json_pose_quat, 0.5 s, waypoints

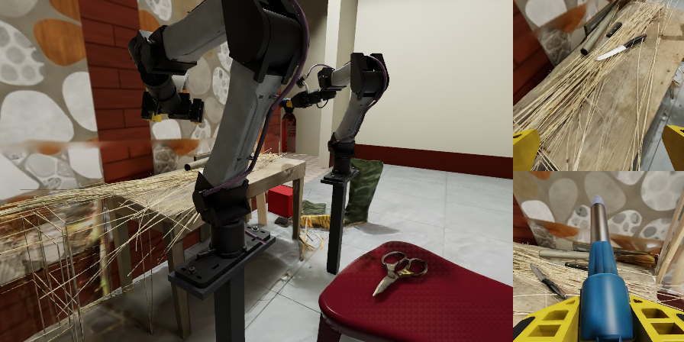R 275 -418 270, 92 28 -29, 28 -96 -2, 30. L 294 185 238, 51 -68 -53, -82 -57 -6, 94. Camera -296 668 288, 55 -80 -25, -82 -57 0
{"right": {"position": [0.275, -0.418, 0.270], "rotation": [0.094, -0.794, -0.108, -0.590], "gripper": 0.030}, "left": {"position": [0.294, 0.185, 0.238], "rotation": [0.199, 0.768, -0.417, 0.443], "gripper": 0.094}}

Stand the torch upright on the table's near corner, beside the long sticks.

{"right": {"position": [0.260, -0.446, 0.264], "rotation": [0.085, -0.788, -0.101, -0.601], "gripper": 0.000}, "left": {"position": [0.275, 0.190, 0.222], "rotation": [0.210, 0.793, -0.417, 0.393]}}
